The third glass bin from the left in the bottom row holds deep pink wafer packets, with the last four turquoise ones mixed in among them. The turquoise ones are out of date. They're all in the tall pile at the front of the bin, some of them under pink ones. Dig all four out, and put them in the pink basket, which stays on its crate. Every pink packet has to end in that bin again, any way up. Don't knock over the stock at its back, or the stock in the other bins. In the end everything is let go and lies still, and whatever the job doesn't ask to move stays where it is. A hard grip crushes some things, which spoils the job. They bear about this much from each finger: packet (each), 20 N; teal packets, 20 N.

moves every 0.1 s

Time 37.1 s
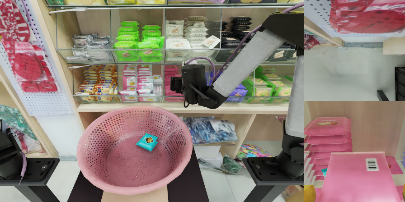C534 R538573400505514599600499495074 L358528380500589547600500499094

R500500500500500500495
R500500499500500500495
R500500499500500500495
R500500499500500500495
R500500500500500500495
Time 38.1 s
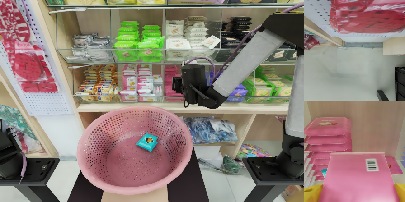C534 R538573400505514599600499495058 L358528380500589547600500499094

R500500499500500500495
hold
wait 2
R501493496
R500486491
R501487492
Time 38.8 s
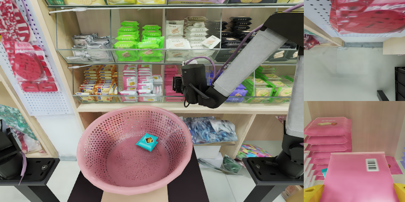C534 R537572400505514599600499496056 L358528380500589547600500499094

R502488493
R503494496
R504497496
R503497497
R503496497
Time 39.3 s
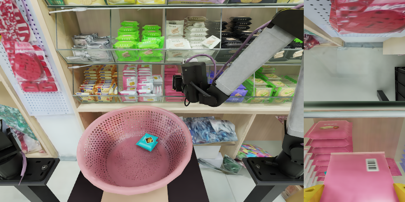C534 R537571399505514599600498496056 L358528380500589547600500499094

R503496497
R502497498
R501499498
R501502499
R501502499
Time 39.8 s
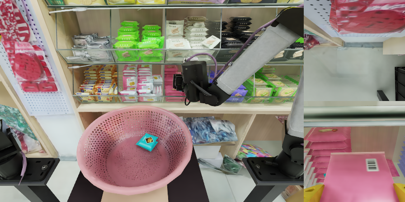C534 R538569398506514599600499495056 L358528380500589547600500499094

hold
hold
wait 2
R499498490
R499496479
R498495457499495500500
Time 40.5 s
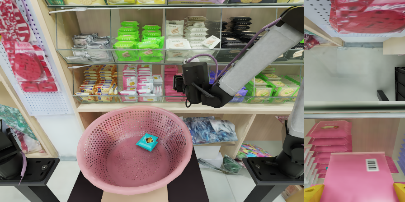C534 R537569394504514599600499496056 L358528380500589547600500499094

R498496442498491500500
R496501430497486499500
R492505426495484498500
R477517432492481495500
R464525440489479492500
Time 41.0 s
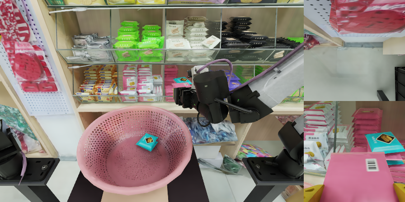C534 R530568364478518596598501522056 L358528380500589547600500499094

R452536451487478488500
R441539457485476487500
R431540459484473488500
R429540457483471488500
R428540455483470488500
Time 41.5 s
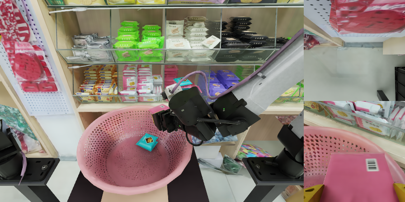C534 R508581347454538580585494552056 L358528380500589547600500499094

R427540453482469488500
R428546454483470488500
R431552456483470487500
R444561468486476487500
R456567478488481488500
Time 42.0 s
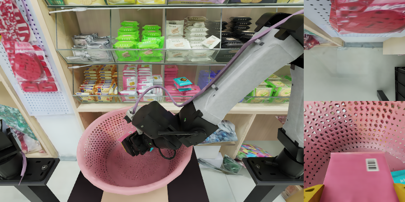C534 R483598333439559554565499576056 L358528380500589547600500499094

R471563490491488490500
R479556497494492493500
R484541502496495497500
R484531503497496500500
R485524501498496501500
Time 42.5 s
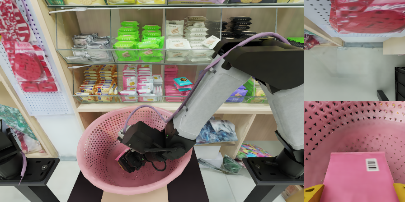C534 R479617331443568545560498580056 L358528380500589547600500499094

R486520501499497502500
R489518501500497502500
R491516501
R491512501
R492509501
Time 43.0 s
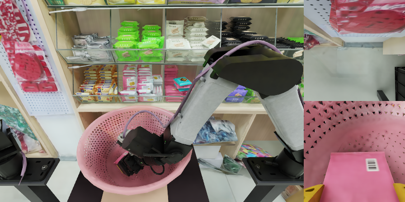C534 R478621331441568544560499580056 L358528380500589547600500499094

R493507501
R493508501
R494508501
R494509501
R496507501
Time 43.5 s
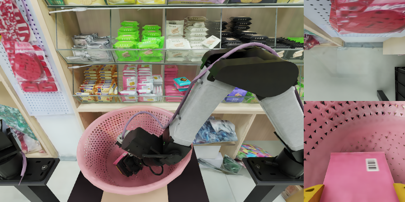C534 R477623331441568544559499581056 L358528380500589547600500499094

R497504501
R497500500
hold
hold
hold
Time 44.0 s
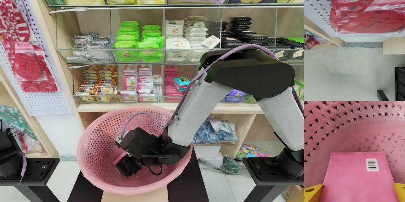C534 R476623331440567543558500582056 L358528380500589547600500499094

hold
hold
R501501500500500499525
R501500500500500499525
R501500500500500499515
hold
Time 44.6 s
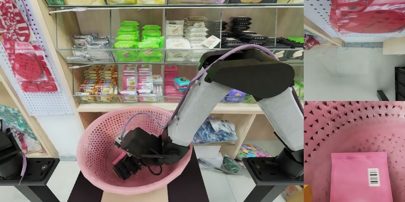C534 R475623331440567543558500582080 L358528380500589547600500499094

R502501500
R502501500
hold
hold
hold
hold
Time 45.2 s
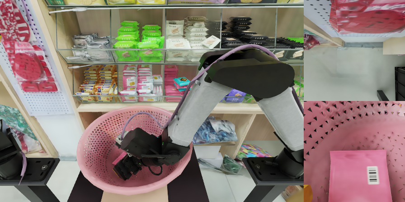C534 R476623331440568543558499582080 L358528380500589547600500499094

hold
hold
R501488500502501503495
R502478498503502505495
R506454497507503510500
R509430497511505516500
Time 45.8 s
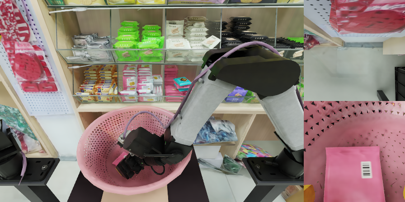C534 R479620331441567545559497581076 L358528380500589547600500499094

R518412503514508521500
R526407511516510524500
R545426528516514521500
R558444541515516517500
R566459547514517514500
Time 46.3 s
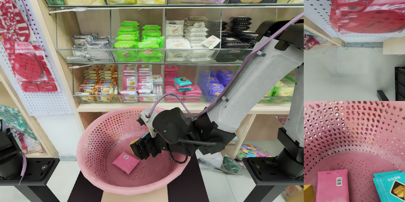C534 R494595337435545561567497574076 L358528380500589547600500499094

R569463552513518513500
R568461550513517514500
R566459548513516515500
R566459547513515515500
R566460546513514515500
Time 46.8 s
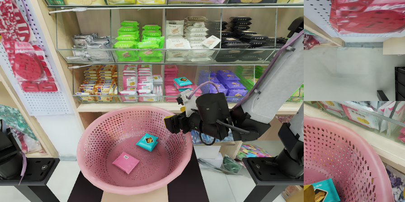C534 R524587358448530580583494556076 L358528380500589547600500499094

R562462542513513514500
R557464538512510513500
R541468534511508511500
R529471533510506510500
R509478528508504508500
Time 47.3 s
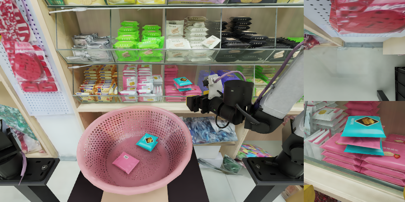C534 R546578376464516592593498536076 L358528380500589547600500499094

R497485524505503505500
R489488520504502504500
R489487518504502505500
R493492513503502503500
R496493511502502503500
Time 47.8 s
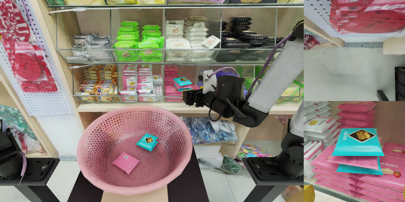C534 R544577384467514593594498533076 L358528380500589547600500499094

R497492507503502503500
R499492504502501503500
R500495501502501502500
R501494501502501502500
R501494501502501502500
R501494501502501502500
R501494501502501502500
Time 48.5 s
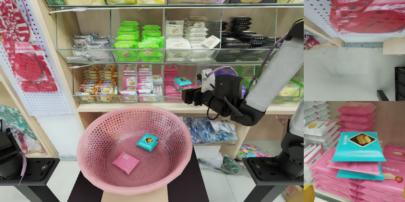C534 R543576385468513594595499533076 L358528380500589547600500499094

R501494501502501502500
R501496500
R500497500
hold
hold
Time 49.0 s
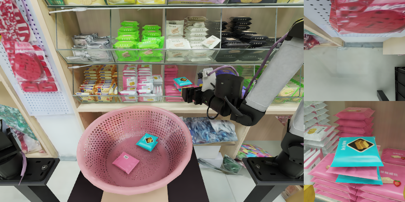C534 R543575385469511594595500532076 L358528380500589547600500499094

hold
hold
R495501512
R492502521500501500500
R488503527
R488504523
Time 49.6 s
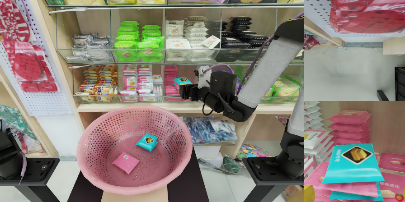C534 R542575392472510596596500528076 L358528380500589547600500499094

R491503514499498500500
R492504510
R492506509498498499500
R493508510498498498500
R493509509498498498500
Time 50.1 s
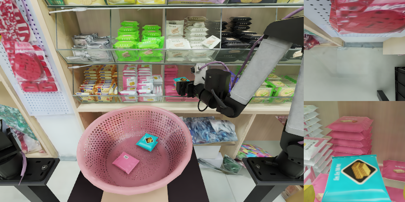C534 R540574397473508596596501527076 L358528380500589547600500499094

R494510508497497498500
R494509507497497498500
R494508508498497498500
R494509505497497498500
R495510502497497498500
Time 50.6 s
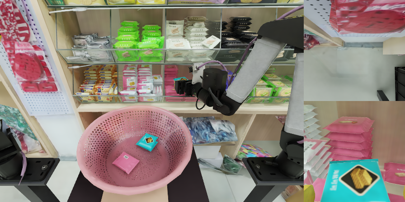C534 R539575400473509596596501527076 L358528380500589547600500499094

R496509500497497498500
R497508500498498498500
R497508500498498498500
R497508500498498498500
R497506500498498499500
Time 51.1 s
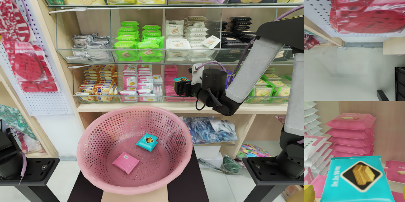C534 R538576400471510595596500529076 L358528380500589547600500499094

R498503500
R499502500
hold
hold
hold
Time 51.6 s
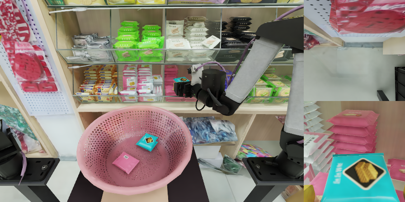C534 R538577400470511595595500530076 L358528380500589547600500499094

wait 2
R501500500500500500495
R501499500500500500495
R500499500500500500495
R500499500500500500495
R500499499500500500495
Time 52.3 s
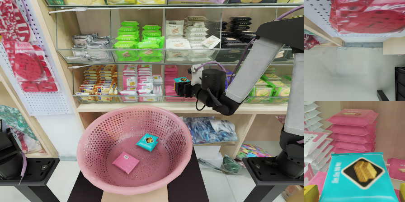C534 R538577401471512595596500530068 L358528380500589547600500499094

R500499500500500500495
R500499500500500500495
R500498500501500500495
R500498500501500500495
R500498500501500501495
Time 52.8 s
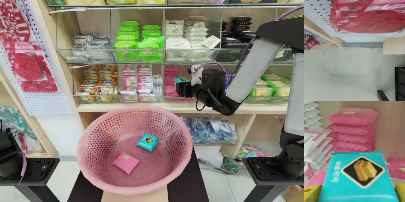C534 R538577400471512595595500530060 L358528380500589547600500499094

R500498500501500501495
R500498500501500501495
R500498500
R500498500
R500498500
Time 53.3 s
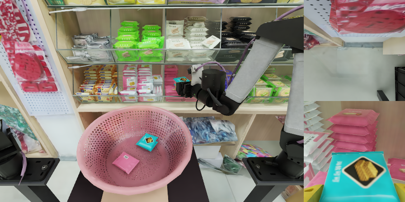C534 R538577400470512595595500530057 L358528380500589547600500499094

R501492495500500500508
R503486491
R503487492
R504493493
R503505495497501498500
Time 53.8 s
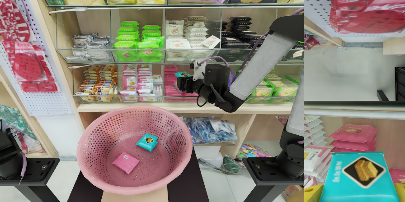C534 R538571400470508595595502530057 L358528380500589547600500499094

R502511495496501496500
R502509495497501497500
R502508495497501497500
R503506496
R503503498
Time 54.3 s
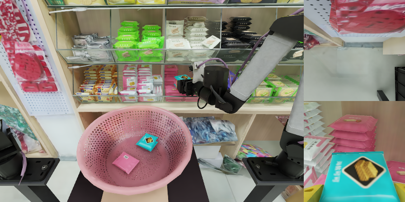C534 R539574399471512595595499530057 L358528380500589547600500499094

R502499499
R500497500
hold
hold
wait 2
R503497490
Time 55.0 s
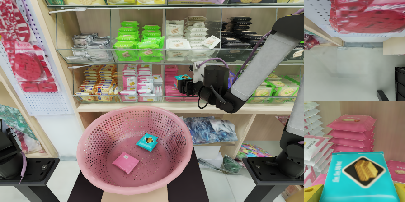C534 R539573398471512595596499529057 L358528380500589547600500499094

R507495479
R514496458500496500500
R519497444499494500500
R517503433495490498500
R511506428493487497500
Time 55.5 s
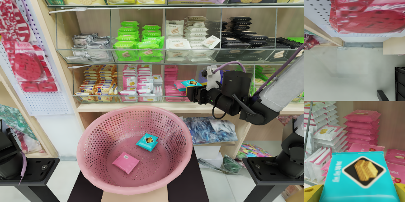C534 R544570377461512591592500539057 L358528380500589547600500499094

R483521441487483491500
R460540456480481483500
R440555471476480475500
R431556477475479474500
R427550478475478477500
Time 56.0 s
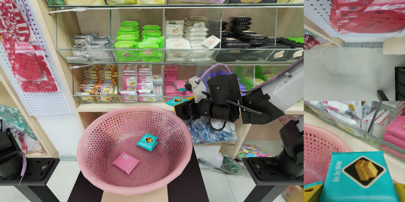C534 R525581360444539573578495563057 L358528380500589547600500499094

R425546477475477479500
R431550478476479480500
R439554480477480480500
R458557487480486482500
R473555493484491484500
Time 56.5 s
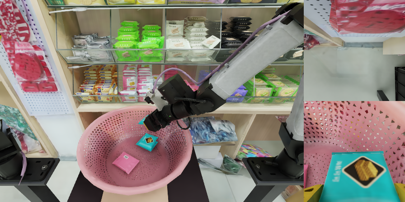C534 R499597356442567547561497579057 L358528380500589547600500499094

R486548497488495488500
R492541500491497492500
R495532501494498495500
R496526502496499498500
R495519503
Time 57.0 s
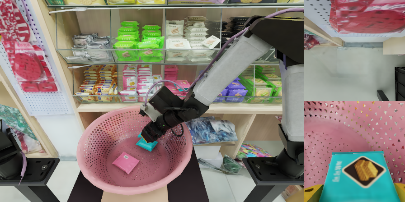C534 R498611354449576539558498581057 L358528380500589547600500499094

R493515503
R494511504
R495508503
R496507503
R497507503
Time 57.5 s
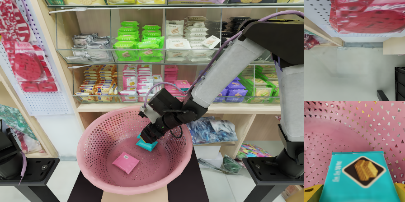C534 R497612354447576539558498581057 L358528380500589547600500499094

R497508503
R497508503
R498507502
R497502502
R496498501
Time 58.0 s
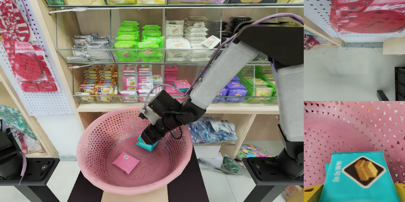C534 R497614355448577538558499581057 L358528380500589547600500499094

R496497501
hold
hold
R501502500
R501502500
hold
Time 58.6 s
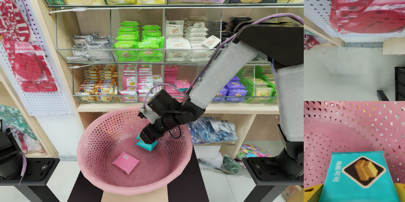C534 R496614355447576538558500581057 L358528380500589547600500499094

hold
hold
hold
R501500500500500499521
R501500500500500499521
R501500500500500499513
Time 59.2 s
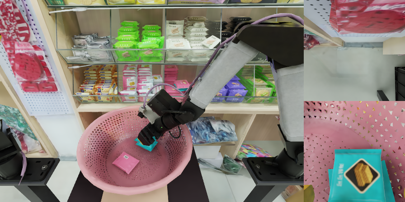C534 R496614355447576538558500581077 L358528380500589547600500499094

R502501499
R502501499
R502501499
R502501500
hold
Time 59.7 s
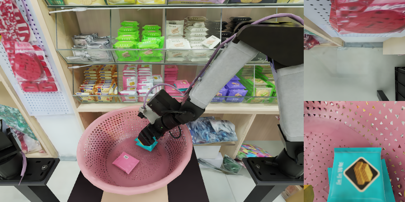C534 R496614355447576538558500581078 L358528380500589547600500499094

hold
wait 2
R502488499503501504500
R504477497505503507500
R513456497511507514500
R519434499516512521500
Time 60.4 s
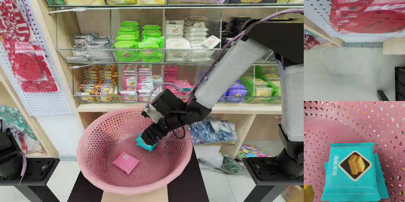C534 R501610354446573543561498580078 L358528380500589547600500499094

R534428510521519524500
R546431523523526524500
R561444535522533521500
R570453540521536518500
R571457542520536517500
